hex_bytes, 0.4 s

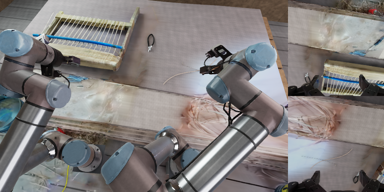R 329 585 439, 2 88 48, -100 0 4, 87. L -355 583 485, 4 87 49, -100 3 2, 88. Camera 1107, 1 88 47, 100 -1 0

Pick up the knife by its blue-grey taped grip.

8254C0C3473A9054ED397870BBAC3E69B85E2E7202
